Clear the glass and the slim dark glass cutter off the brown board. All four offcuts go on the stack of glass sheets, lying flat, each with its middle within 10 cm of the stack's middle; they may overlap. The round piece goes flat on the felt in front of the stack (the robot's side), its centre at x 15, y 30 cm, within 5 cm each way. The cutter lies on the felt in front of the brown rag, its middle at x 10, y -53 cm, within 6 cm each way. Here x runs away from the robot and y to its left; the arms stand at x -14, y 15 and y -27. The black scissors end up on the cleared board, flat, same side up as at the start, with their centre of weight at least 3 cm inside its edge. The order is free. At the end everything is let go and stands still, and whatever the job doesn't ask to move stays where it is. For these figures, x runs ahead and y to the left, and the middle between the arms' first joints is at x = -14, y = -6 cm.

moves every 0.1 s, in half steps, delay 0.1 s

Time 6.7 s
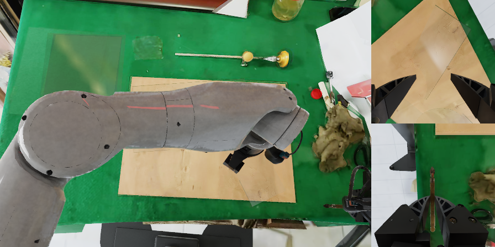C572 R605685250500600500503500600010e590548218 L536679284500600500442499419086e463588268

R498516502
R498506500
hold
hold
R500500502500500500531 L502526500
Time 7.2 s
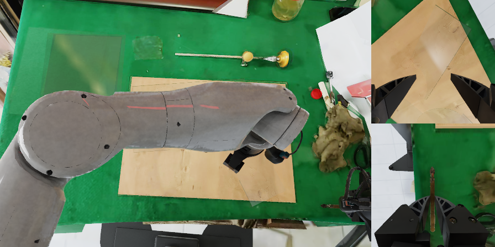C572 R605688250500600500503500600010e592551219 L536679284500600500442500419086e463588268

R500500502500500500531 L502552500
R500482500500500500522 L498548496
R500466500 L498530496
R500448500 L500518500
R500436500 L498516500
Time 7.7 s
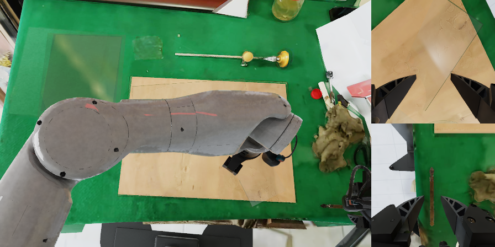C572 R605683250500600500503500600038e590548218 L536687284500600500442500419086e464593267

R500460500 L498510500
R502488500 L498504500
R499500496 L498504500
L498504500
L498504500
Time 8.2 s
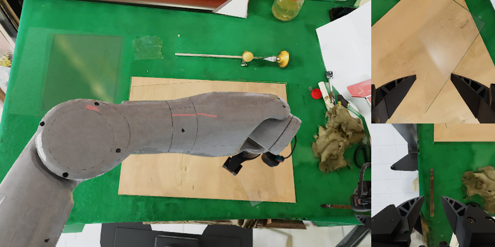C572 R606677250501600500503500600038e587543215 L536688284500600500442500419085e464594267

L498504500
L498504500
L498504500
L498504500
L498504500
L498504500
L498504500
L498504500
L498504500500500500460
L498502500500500500460
L496502501500500500460
L496504501502500500460
L496504501500500500460
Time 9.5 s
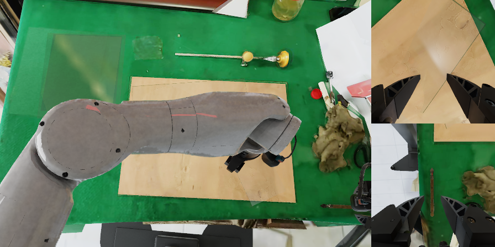C572 R606677250500600500503500600038e587543215 L537688284501600500442500419067e464594267

L496504501500500502460
L496504501
L496504501
L496504501
L496504501
L496504501
L496504501
L496504501
L496504501
L496504501
R482500504502478498500 L496490501
R467502508503454494500 L496476501
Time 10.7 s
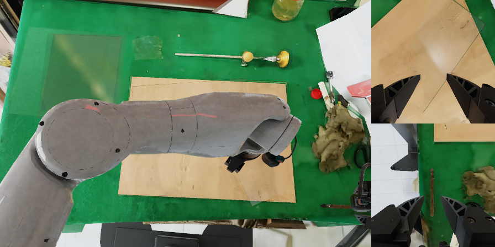C572 R605677250501600500500500600038e586543216 L536688284500600500442500419067e464593267

R447502515505430489500 L492450503
R437502514504416487500 L487430508
R429504513504412487500 L445446531500496498490
R429504515504412487500e479492513 L405472548502494498490
R427504513509410491500e487494508 L373490563500492500490
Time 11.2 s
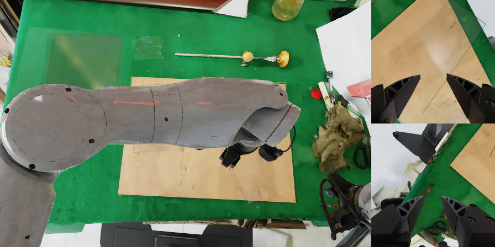C572 R592677254509599508436500576038e580539219 L529677286500600500442500418067e456586269

R427504515514410496500 L365496564500492502490
R429504513512412497500 L359500564500492502490e382502505
R431504513511412495500 L361500562500492500490e383508497
R431504513512412498500 L364502558498490498490
R431506511512412502500 L364502560500492500490
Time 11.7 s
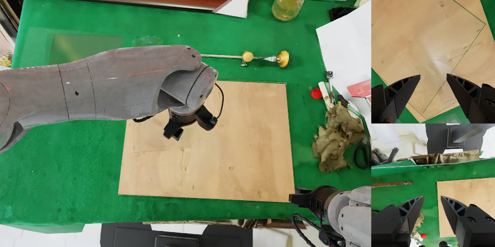C572 R574678259500597526400499502038e575538223 L496676302500600500447501415067e428584271

R433506511513412504500 L360500560500492500490
R435506508511412507500 L360500560500490500490
R437504514511412507500 L359500562500490502490e428514473
R438504516511412507500 L361500562500490502490e438518474
R436504516507410511500e491524537 L364502558498490498490
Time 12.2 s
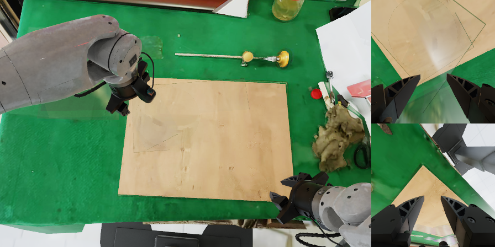C572 R555678262472593525432499427038e571541232 L462676318500600501451501413067e408584266

R436504516506410513500e493530539 L362502558498490500490
R438504520506414513500 L360502560500490502490
R440506516504414514500 L362504558500490500490
R459520513503444510500 L368508553500490500490
R477532511502474504500 L375512550500490502490
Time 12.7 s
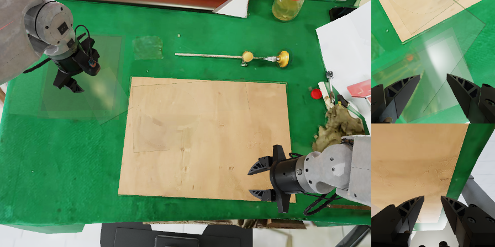C572 R539680265451587498503499400038e568548242 L428676333501600501456501410067e401588262

R488522502500490502500 L421536530498494502490
R494506503 L465560512
L494554499
L495536495
L498514498
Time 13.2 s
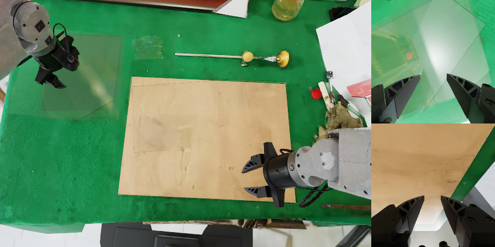C572 R538683266450587495510500400038e567552246 L414686339500600500459501409067e405594264

L498506498
hold
hold
hold
L498500498500500500516
L498500498500500500516
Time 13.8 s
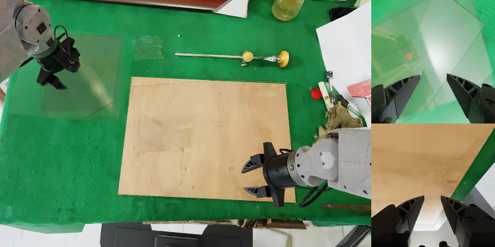C572 R537683266450586495510500401038e567552246 L414687339500600500459500409068e405595265

L498500500500500500513
hold
hold
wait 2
L500482498
L500462498
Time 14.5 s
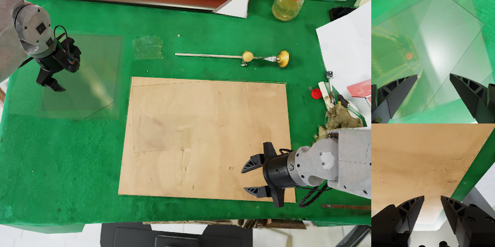C572 R537683266450586495510500401038e567552246 L414686339500600500459500409081e405595264

L526448501499486496500
L555446501499472490500
L597466502496460482500
L623488501493448479500
L637500497495444476500
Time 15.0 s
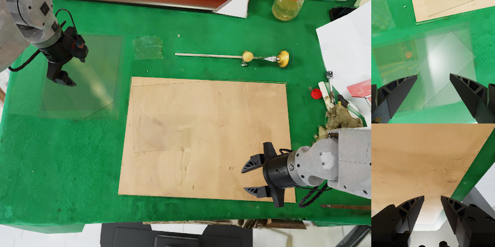C572 R537683266450586495510500401038e567552246 L427677339509600499484500401081e405591265

L634502495499444476500
L634500493501444478500
L632500493503444477500
L632502491505446475500e490568487
L632504489507444475500e498582488
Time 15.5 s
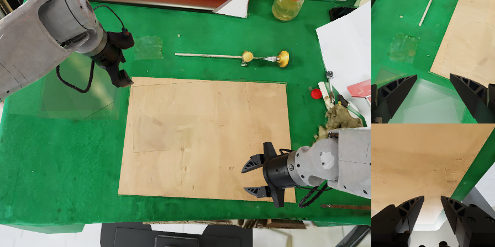C572 R537683266450586495510500401038e567552246 L462676340527596511539500408081e406597265

L631506485507446477500
L629506484508444481500
L601512487506456487500
L578526480503466490500e527536503
L548524478499482494500
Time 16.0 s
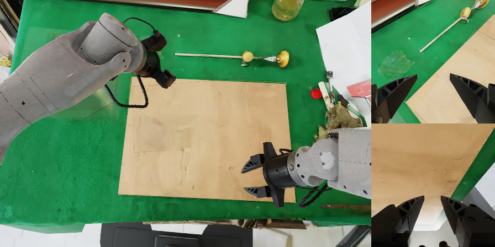C572 R537683266450586495510500401038e567552246 L486677340533589531572498430081e408609264

L514512486
hold
hold
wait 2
R500510500 L488518500500498500460
R500522500 L476538499498496498460
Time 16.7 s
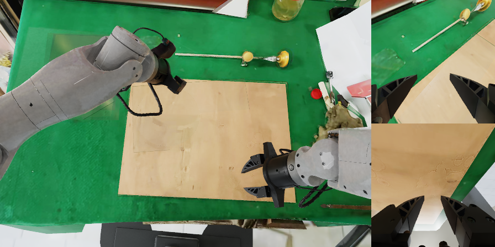C572 R537683266450586495510500401038e567553246 L490680338533589533575497434075e410611264

R500522500 L477542495498496500460
R500516500 L488532498498498500476e499486504
R500510502 L500522498500500500489e503478508
R502508502 L495514505
R502506502 L501506492500502500500
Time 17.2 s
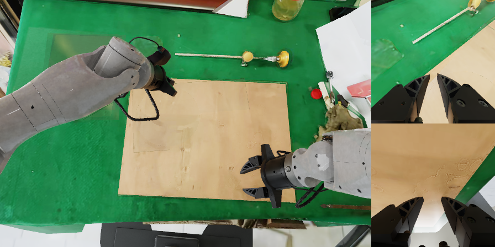C572 R537687265450586494511500401038e568556248 L487687338533589532576496435026e409610264

R500506500 L502504482
R500506500 L502504471e488484500
R500508502 L504504467e488482500
R500508502 L503504461
R502508500 L505504459
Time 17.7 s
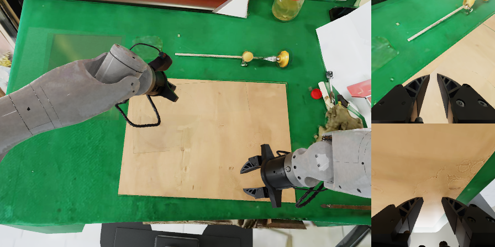C572 R537688265449586494511500401039e568556248 L488687333533588533576496435026e407608264

R502508500 L509506457
R500508500 L508506455
R500508500 L508506453
R502508500 L508506453e487490496
R502508500 L510506452e490488497
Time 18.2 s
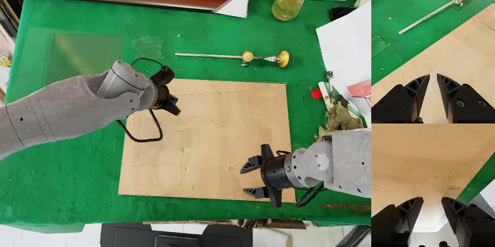C572 R537688265449586494511500401039e568557248 L490687324533588533576496435026e403608262

R500508500 L506504455
R500508500 L507506457
R502508500 L505506461
R502508500 L501506474
R500508500 L500506486
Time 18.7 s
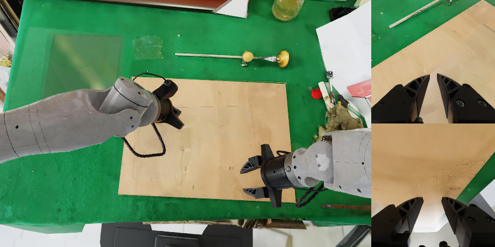C572 R537688265449586494511500401039e568557248 L492687315533588533575496434026e401607261

R500508500 L498490488
R502508500 L498474486
R500490502 L505472461494516503500
R498470502 L508478438495530507500
R474468517 L510482406493542511500
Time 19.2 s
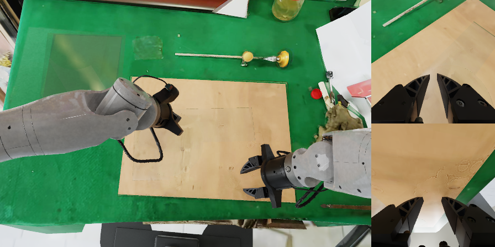C572 R537687265450586494511500401039e567556248 L493684308534590527570495429026e400604261

R454480532 L511486380492550515500
R416488553 L514484373494552515500e509456511
R390492572 L516484373494552517500e520452518
R376496574e422514534 L513482379498552518500
R378496572e419518530 L517482381500550516500
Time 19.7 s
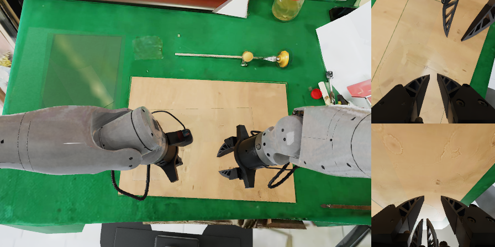C572 R518682278450586495509499400039e558554251 L496680278528596507533497405026e402596263

R412502554 L513494410499538510500
R440504536 L507500445501524508500e537458518
R474506517 L501502476501510504500e521468509
R491502505 L499498494
hold
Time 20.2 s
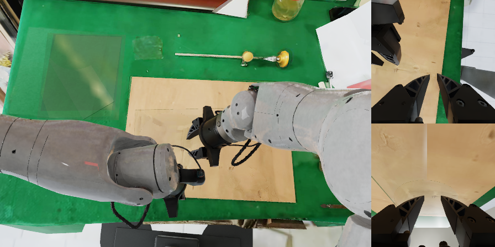C572 R501682288450586495511500401039e547558255 L498679261521598500509498400026e409589266

hold
hold
R495516505500510498540 L486518500500508500514
R489530507500518498540 L472536502500516500514
R490524499498510500526 L476540499498510502508e498490498
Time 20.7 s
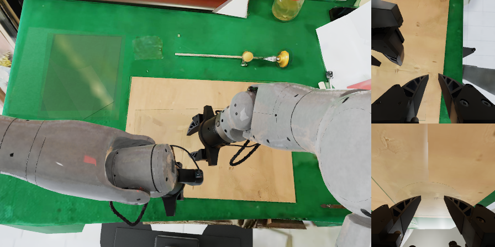C572 R501684289450587498505500400063e547559256 L496681262522598500504499400035e408589266

R496512497498502500507 L490534501e517480506
R498506500 L497522504
R498506500 L498516502
R500506500 L494510499e515472504
R500508500 L488508498e512462502
